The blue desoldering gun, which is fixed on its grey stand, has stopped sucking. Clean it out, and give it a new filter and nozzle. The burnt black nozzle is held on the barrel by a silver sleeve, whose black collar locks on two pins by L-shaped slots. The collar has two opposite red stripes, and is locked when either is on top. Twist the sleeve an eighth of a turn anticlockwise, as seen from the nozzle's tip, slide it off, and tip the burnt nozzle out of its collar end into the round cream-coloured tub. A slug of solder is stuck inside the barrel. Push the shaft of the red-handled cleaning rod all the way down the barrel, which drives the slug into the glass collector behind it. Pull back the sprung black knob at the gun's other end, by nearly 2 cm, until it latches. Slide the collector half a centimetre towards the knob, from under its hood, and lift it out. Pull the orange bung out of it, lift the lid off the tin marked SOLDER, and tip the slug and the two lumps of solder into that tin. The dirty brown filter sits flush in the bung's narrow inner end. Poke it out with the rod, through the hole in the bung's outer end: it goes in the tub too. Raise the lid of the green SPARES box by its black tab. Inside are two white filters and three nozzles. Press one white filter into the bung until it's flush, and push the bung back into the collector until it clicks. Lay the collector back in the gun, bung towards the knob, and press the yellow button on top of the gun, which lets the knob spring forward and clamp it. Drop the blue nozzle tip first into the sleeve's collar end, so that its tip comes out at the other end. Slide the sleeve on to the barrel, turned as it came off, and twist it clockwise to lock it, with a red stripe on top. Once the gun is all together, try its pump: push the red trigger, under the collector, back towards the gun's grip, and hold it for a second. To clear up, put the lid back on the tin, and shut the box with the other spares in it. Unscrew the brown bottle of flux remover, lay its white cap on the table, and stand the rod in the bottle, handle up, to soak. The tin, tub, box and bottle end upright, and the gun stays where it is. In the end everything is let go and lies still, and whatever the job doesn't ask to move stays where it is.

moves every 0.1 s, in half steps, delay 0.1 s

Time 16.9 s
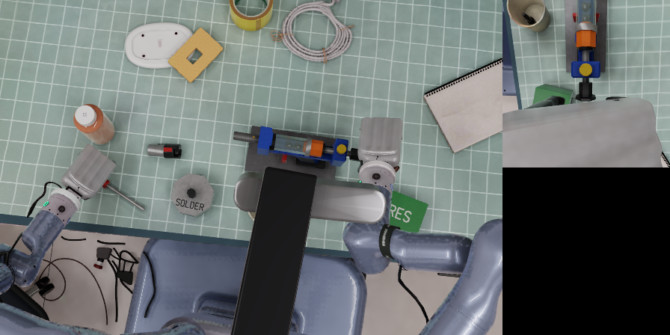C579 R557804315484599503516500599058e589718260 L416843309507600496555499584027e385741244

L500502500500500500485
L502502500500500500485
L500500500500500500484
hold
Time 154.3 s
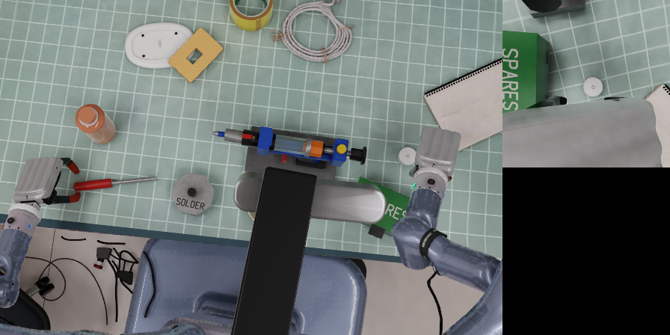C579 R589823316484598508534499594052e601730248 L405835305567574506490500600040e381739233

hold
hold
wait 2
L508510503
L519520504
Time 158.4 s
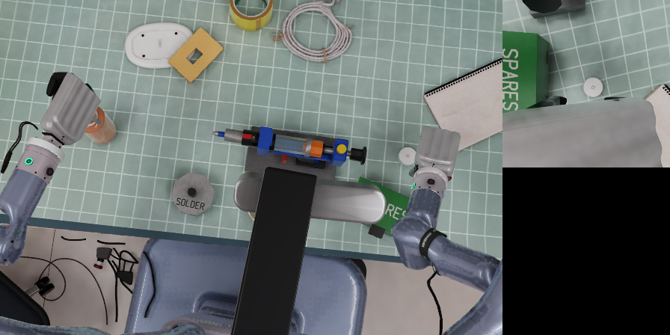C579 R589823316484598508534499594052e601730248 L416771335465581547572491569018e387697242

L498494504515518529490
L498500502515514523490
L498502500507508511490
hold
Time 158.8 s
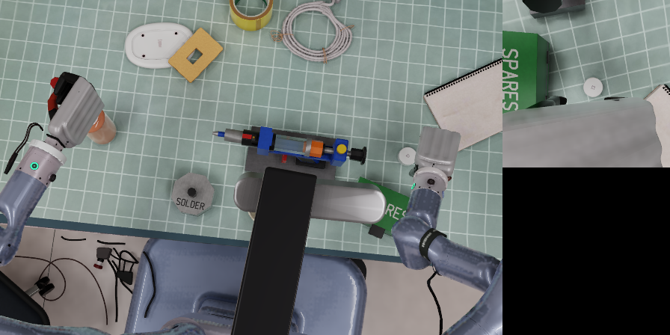C579 R589823316484598508534499594052e601730248 L416769336457567560581499559018e387698242

hold
hold
hold
L498526500
L500556500
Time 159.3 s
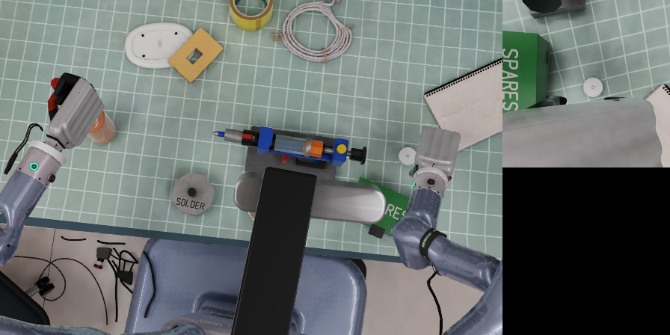C579 R589823316484598508534499594052e601730248 L416769337457566561581499558018e387700242

L502574498
L504570498
L502568498498498498490
L504570498
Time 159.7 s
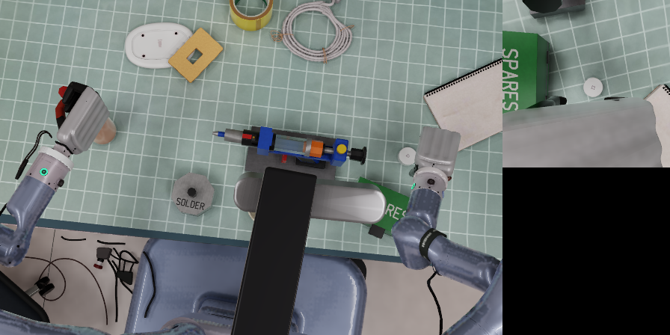C579 R589823316484598508534499594052e601730248 L416783337456566561581500559018e384711245

L504570500
L504568500
L502550500
L504534500
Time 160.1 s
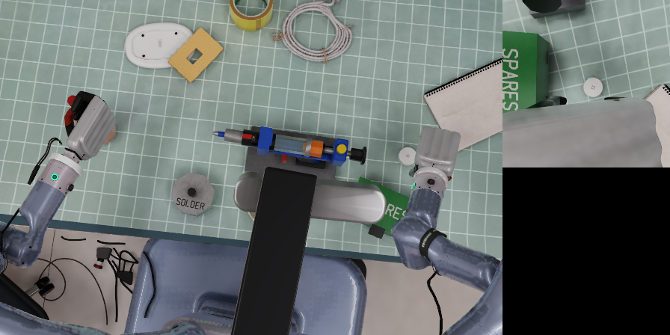C579 R589823316484598508534499594052e601730248 L416796336456567560581500559018e383723247

L502524500
L504524500
L502518500
L502516500
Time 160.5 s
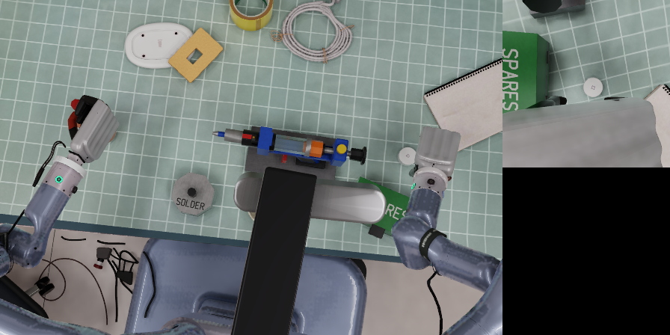C579 R589823316484598508534499594052e601730248 L416801336456567560581500559018e384728248

L502508502
L504504500
L504500500
hold
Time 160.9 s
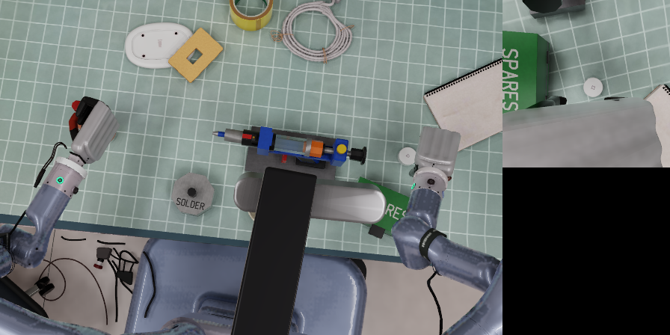C579 R589823316484598508534499594052e601730248 L416803336456567560581500559018e384729248

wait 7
L502500500498500500540
L502498500498500500540
L498500500500500500531
L496500500500500500511
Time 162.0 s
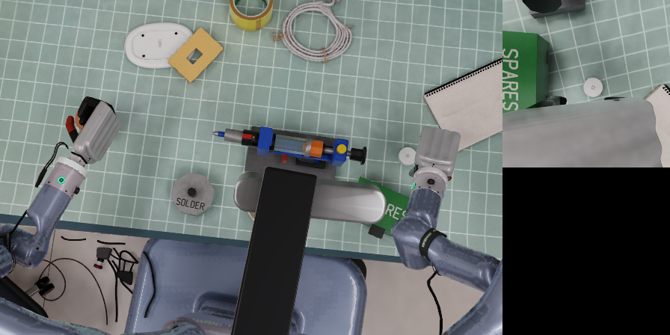C579 R588823316484598508534499594053e601730248 L417803336457568560581500559049e384729249

L498500500500500500506
hold
hold
L512482483
L523464467
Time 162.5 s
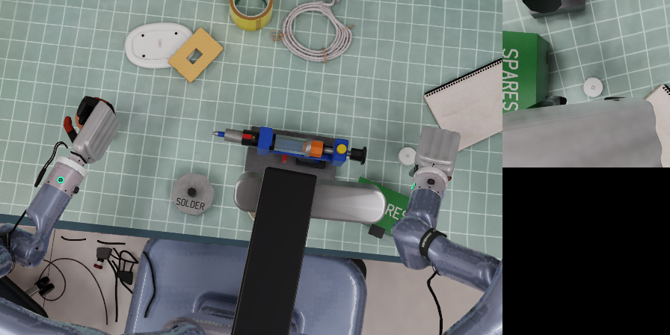C579 R588823316484598508534499594053e601730248 L417802336456567560581500559054e384728248

L526454463
L520452466
L513446470
L505440473
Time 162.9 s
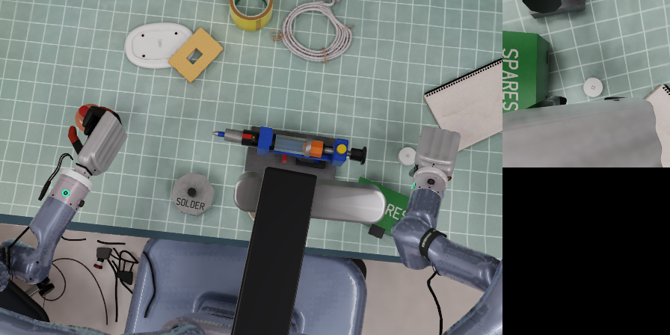C579 R588823316484598508534499594053e601730248 L422793328457567560581500558054e382721244

L500442480
L496450484
L495472492
L498490498
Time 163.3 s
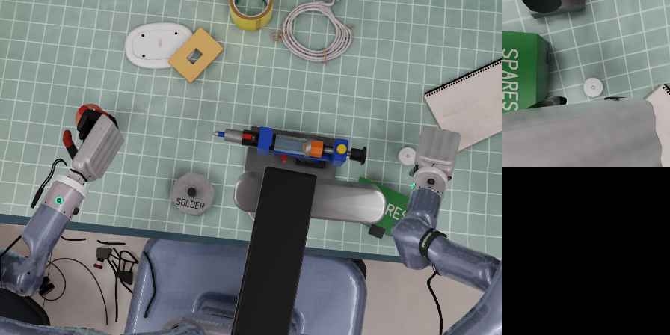C579 R588823316484598508534499594053e601730248 L422783324457567560581500559054e382711241

hold
hold
hold
hold
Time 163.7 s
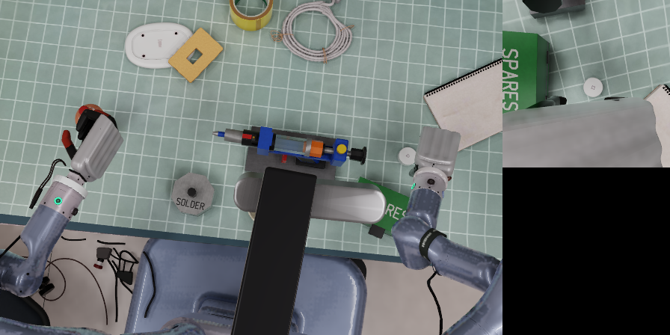C579 R588823316484598508534499594053e601730248 L422782324457567560581500559054e382710241

hold
hold
hold
hold
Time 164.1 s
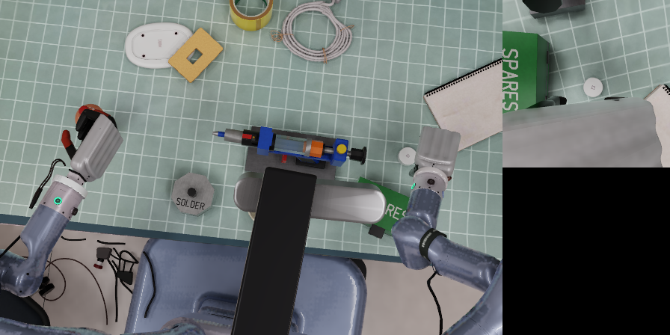C579 R588823316484598508534499594053e601730248 L422782324457567560581500559054e382710241

hold
hold
hold
hold
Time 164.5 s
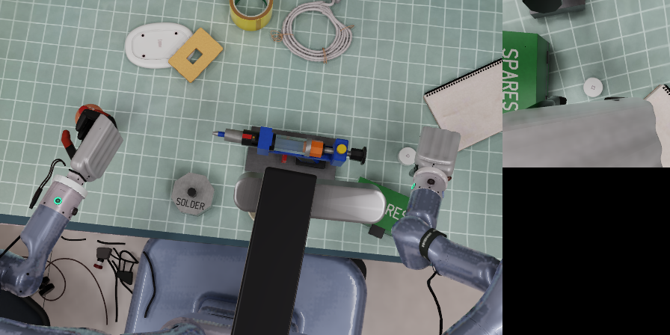C579 R588823316484598508534499594053e601730248 L422782324457567560581500559054e382710241

hold
hold
hold
hold
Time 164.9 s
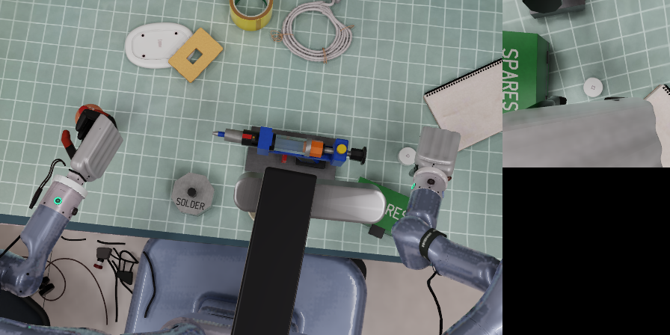C579 R588823316484598508534499594053e601730248 L422782324457567560581500559054e382710241

done
